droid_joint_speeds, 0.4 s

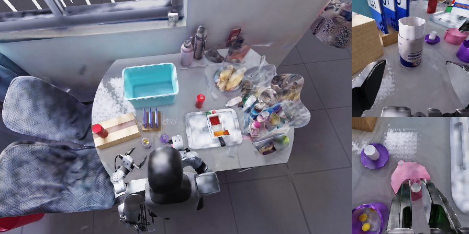R joints -21 -10 27 -36 76 64 -79, 229 -42 42, 66 8 -75, 13 -99 0, 12. L joints 21 18 22 -19 -18 -3 -59, 193 165 56, 75 -62 -22, -64 -77 1, 78. Camera -21 -20 1068, 37 -2 -93, -8 -100 -1

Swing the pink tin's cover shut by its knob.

[-0.01, -0.02, 0.00, 0.00, 0.01, 0.00, 0.01, 0.58, 0.00, 0.00, 0.00, 0.00, 0.00, 0.00, 0.00, 0.04]
